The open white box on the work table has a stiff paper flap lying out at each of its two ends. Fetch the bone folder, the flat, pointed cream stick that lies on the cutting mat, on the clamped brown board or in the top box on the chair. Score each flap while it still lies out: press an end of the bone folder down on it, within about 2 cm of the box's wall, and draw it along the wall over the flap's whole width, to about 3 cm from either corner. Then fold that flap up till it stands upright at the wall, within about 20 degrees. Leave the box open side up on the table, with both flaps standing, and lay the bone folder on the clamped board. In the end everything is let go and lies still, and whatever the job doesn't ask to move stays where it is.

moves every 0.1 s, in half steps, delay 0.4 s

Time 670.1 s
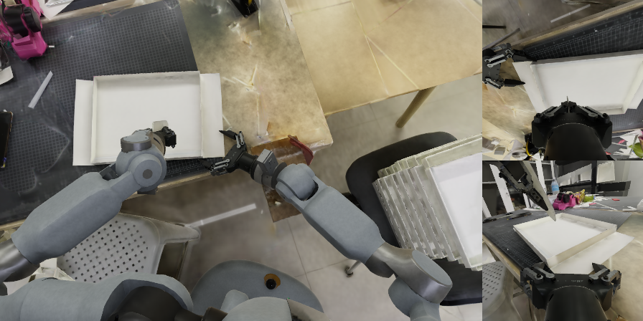C574 R478779344422538549557510582103e597728244 L451755349501583555400499503004e386682244

R506512498 L384500568504488501497e494470513
R505512496 L389502568504490499497e494460524
R505512496 L387502569504490501497
R506512498 L382506567504490501497
R506512498 L386506567506490500497
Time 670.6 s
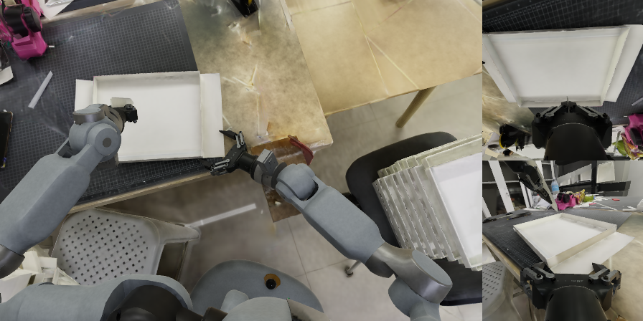C574 R478779344422538549557510582103e597728244 L426755365499582557400501497004e385679241

R505512496 L390518566506490500497e501464551
R505512496 L396530564504490501497e504456564
R506512498 L427540533501492502497
R506512498 L463542509
R505512496 L488534502
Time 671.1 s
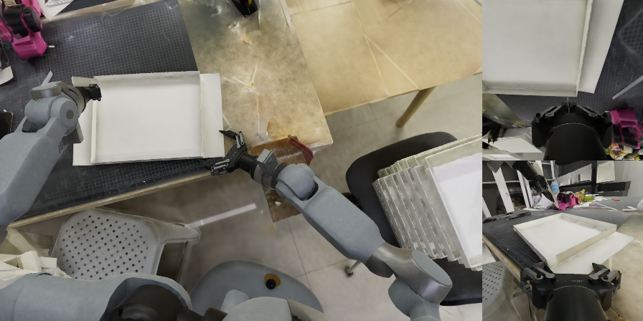C574 R478779344422538549557510582103e597728244 L402758381498580560400504492004e384672248

R505512496 L493520505
R506512498 L492506507
R506512498 L493498505
R505512496 L495492508
R505512496 L496492508
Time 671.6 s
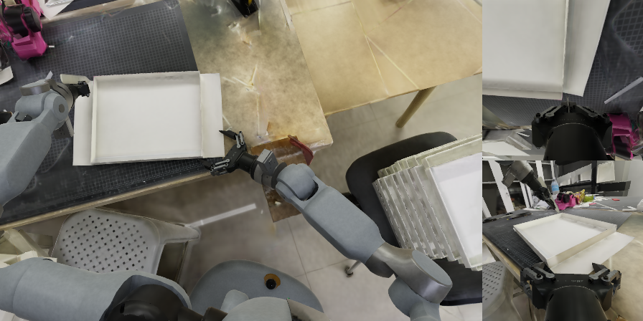C574 R478779344422538549557510582103e597728244 L392768386496580560401504488004e385666258

R506512498 L496492508
R506512498 L495492508
R505512496 L496494506
R505512496 L498496505
R506512498 L499496503
R506512498
R506512498
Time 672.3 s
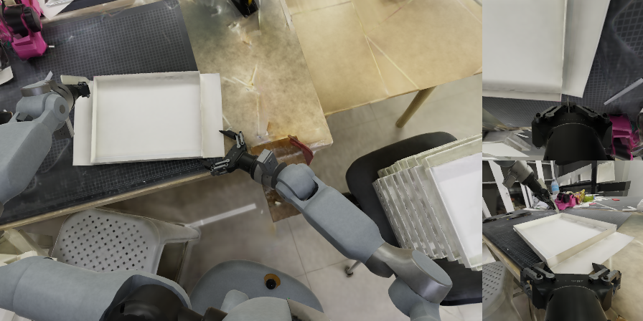C574 R478779344422538549557510582103e597728244 L391769387496580560401504488004e386666259

R505512496
R505512496
R506512498 L506512483
R506512498 L515520467500502500497
R505512496 L517524470
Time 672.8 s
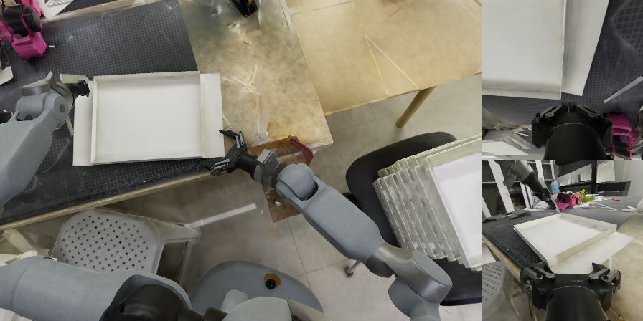C574 R478779344422538549557510582103e597728244 L391768387496580560401503488004e386666259

R505512496 L511520483
R506512498 L504516494
R506512498 L503516497
R505512496 L501510497
R505512496 L501508497
R506512498 L501508496
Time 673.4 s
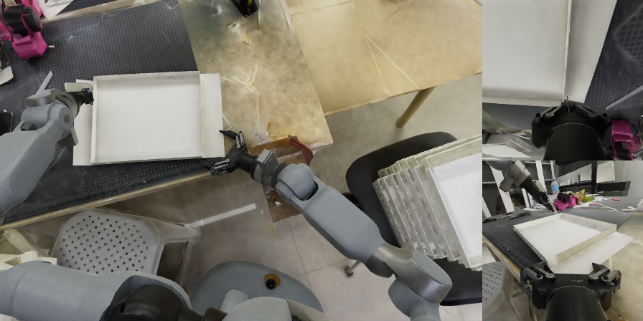C574 R478779344422538549557510582103e597728244 L393771383496579561401504489004e385667256

R506512498 L501508496
R505512496 L501508496
R505512496 L501508496
R506512498 L501508496
R506512498 L501508496
R505512496 L501508496
R505512496 L501508496
R506512498 L501508496
R506512498 L501508496
R505512496 L501508496
R505512496 L500504487
R506512498 L498502482
R506512498 L499504473
R505512496 L501504468
R505512496 L504504464
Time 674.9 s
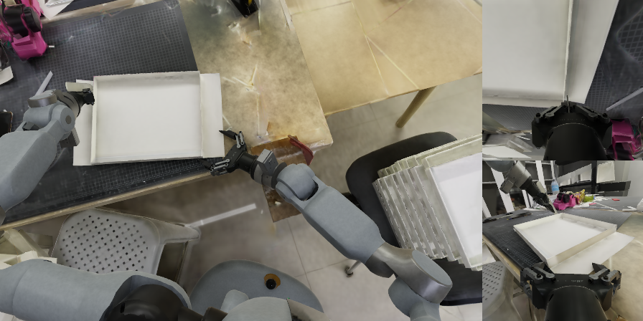C574 R478779344422538549557510582103e597728244 L393772383496579561401503489004e385667256

R506512498 L504504464
R506512498 L504504464
R505512496 L504504464
R505512496 L504504464
R506512498 L504504464
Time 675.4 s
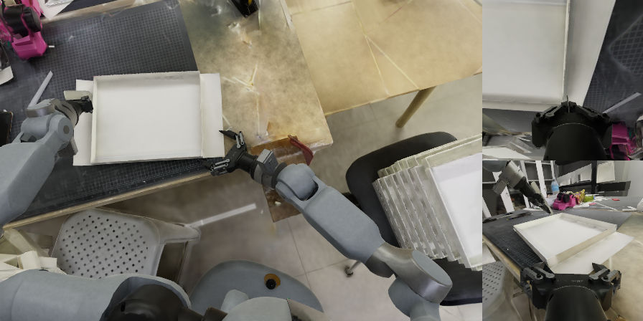C574 R478779344422538549557510582103e597728244 L393772377496579561401503489004e384669249

R506512498 L504504464
R505512496 L504504464
R505512496 L504504464
R506512498 L504504464
R506512498 L504504464
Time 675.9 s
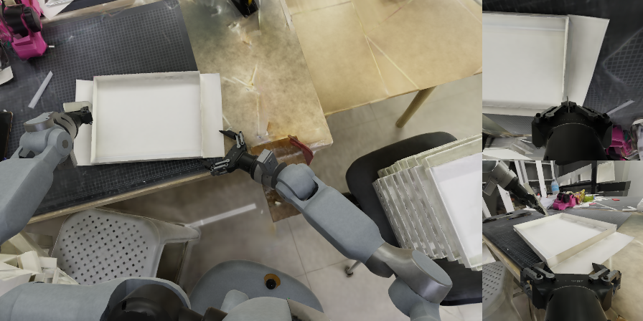C574 R478779344422538549557510582103e597728244 L393772368496579561401503489004e383670241

R505512496 L504504464
R505512496 L504504464
R506512498 L503504463
R506512498 L501504463
R505512496 L502504465
